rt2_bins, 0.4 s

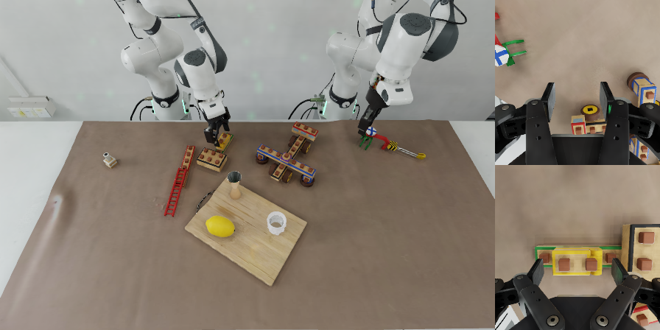R 296 -135 51, 8 19 -98, 91 -41 0, 85. L 400 342 220, 0 0 -100, 77 -64 0, 49. Camera 1043 -50 897, -59 1 -81, 1 100 1

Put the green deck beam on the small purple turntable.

0 128 129 124 128 128 128 7 128 128 128 128 128 128 110
